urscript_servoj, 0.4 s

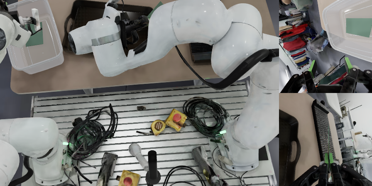R joints 35 28 34 -97 -63 69 73, 427 -58 174, 47 -79 -39, -14 -50 85, 2. L joints -1 -45 13 -164 62 163 40, 455 475 241, 72 27 -64, -65 -6 -75, 73. Camera -174 13 1043, 33 -1 -94, -7 -100 -2
servoj([0.6159, 0.4920, 0.5936, -1.6979, -1.0921, 1.2046, 1.2688]) # right
rq_move(249) # right
servoj([-0.0213, -0.7773, 0.2292, -2.8617, 1.0908, 2.8377, 0.7008]) # left
rq_move(33) # left

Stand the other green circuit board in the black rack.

servoj([0.5843, 0.4706, 0.5216, -1.7428, -1.0672, 1.2130, 1.5462]) # right
rq_move(255) # right
rq_move(32) # left
